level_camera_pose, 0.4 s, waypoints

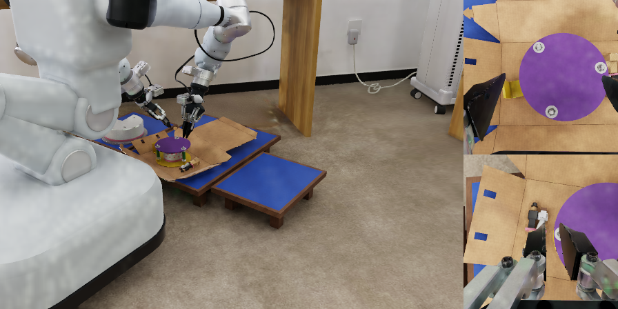R -166 734 1573, -28 86 -42, -76 6 64, 14. L -251 707 1621, 44 82 36, 63 0 -77, 89. Camera 959, 0 46 89, 100 0 0
R458684643472586458424506564014 L437677655544582536563500423089

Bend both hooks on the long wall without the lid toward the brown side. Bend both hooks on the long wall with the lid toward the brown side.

R459681643472587459424506564013 L437677655544582536563500423090
